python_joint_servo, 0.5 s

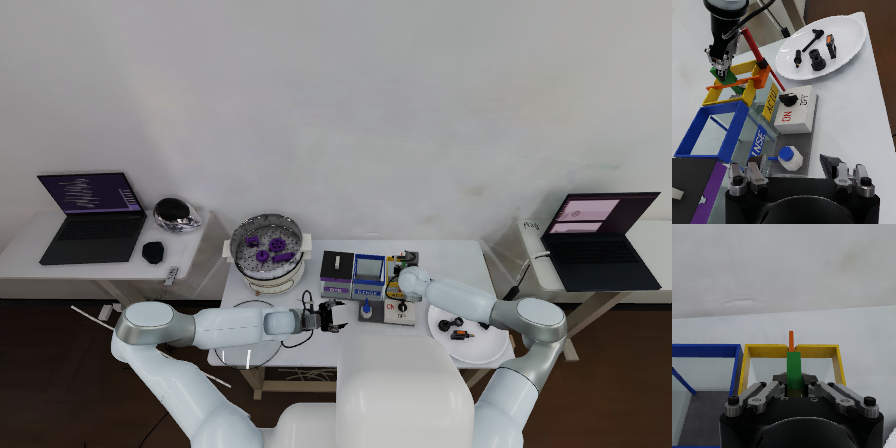R joints 26 48 -80 91 125 -7 50, 665 -212 191, 67 -6 -74, -9 -100 0, 17. L joints -40 -39 105 -115 -49 7 -2, 456 20 210, 40 -65 -64, -89 -11 -44, 66. Camera -68 36 1339, 64 1 -77, 1 -100 -1
right.servo_j([0.447, 0.837, -1.405, 1.581, 2.177, -0.120, 0.877])
right.gripper.move(0.017)
left.servo_j([-0.692, -0.681, 1.841, -2.006, -0.855, 0.126, -0.034])
left.gripper.move(0.066)

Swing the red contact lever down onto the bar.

right.servo_j([0.546, 0.730, -1.380, 1.777, 2.239, -0.162, 0.992])
right.gripper.move(0.027)
